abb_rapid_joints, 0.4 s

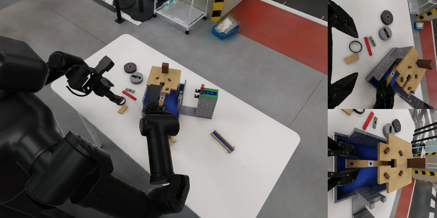R joints -26 -34 45 -109 -58 47 -29, 494 -47 48, 64 35 -69, 48 -87 0, 24. L joints -11 32 -20 -128 96 68 73, 396 118 104, 55 -15 -82, -25 -97 0, 95. Camera 17 -490 976, 42 37 -83, 65 -76 -1
T_ROB_R: MoveAbsJ [-26.0,-33.9,44.9,-109.2,-57.8,47.5,-28.7], vmax, fine, tool0;
T_ROB_R: g_MoveTo 23.9;
T_ROB_L: MoveAbsJ [-10.9,31.8,-20.2,-128.1,96.4,68.0,73.3], vmax, fine, tool0;
T_ROB_L: g_MoveTo 94.6;

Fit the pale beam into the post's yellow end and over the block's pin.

T_ROB_R: MoveAbsJ [-26.4,-33.4,45.1,-108.6,-57.5,47.6,-28.5], vmax, fine, tool0;
T_ROB_R: g_MoveTo 0.0;
